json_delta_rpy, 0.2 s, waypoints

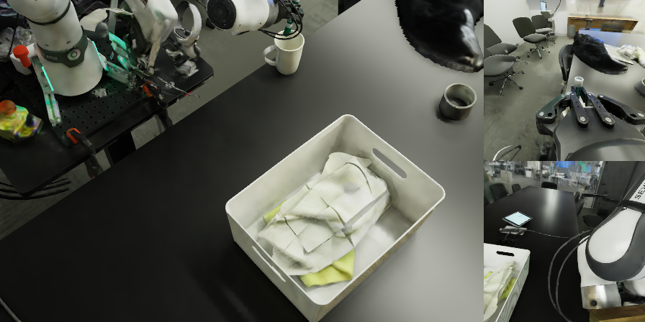R 266 521 215, -21 82 -53, 97 25 0, 18. Camera 1005 -240 1101, -43 34 -84, 63 78 0

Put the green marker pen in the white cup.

{"arm": {"position": {"x": 3.1, "y": 3.8, "z": -36.1}, "rotation": {"roll": -0.1, "pitch": -0.1, "yaw": 0.5}, "grip": 0.00}}
